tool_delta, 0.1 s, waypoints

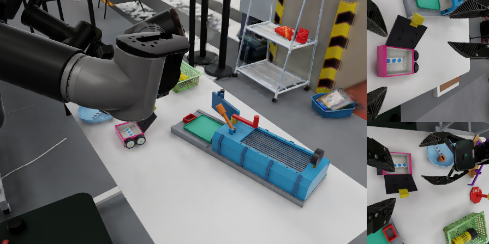R -109 571 901, -21 84 50, 91 -1 41, 51. L -207 660 947, 38 57 -73, -89 1 -46, 90. Camera 722, 0 59 81, 100 0 0

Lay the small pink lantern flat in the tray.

R494515505504484496499 L502499499500499499504
